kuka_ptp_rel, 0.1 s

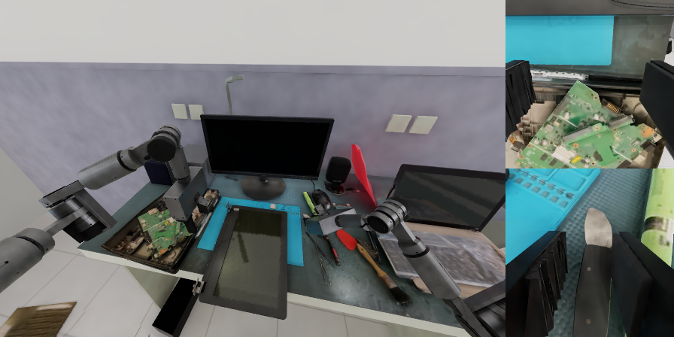R joints 139 -67 -92 -103 27 85 15, 661 -232 20, 63 24 -74, 36 -93 0, 28. L joints -7 67 -39 -84 -78 109 22, 587 182 118, -2 -6 -100, -98 18 1, 72. Base. Camera 210 1 578, 83 0 -56, 0 -100 0

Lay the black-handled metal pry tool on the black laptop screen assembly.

R: PTP_REL {A1 -0.16, A2 -0.01, A3 -0.06, A4 0.11, A5 -0.04, A6 -0.30, A7 0.00}
R: GRIP(26.9)
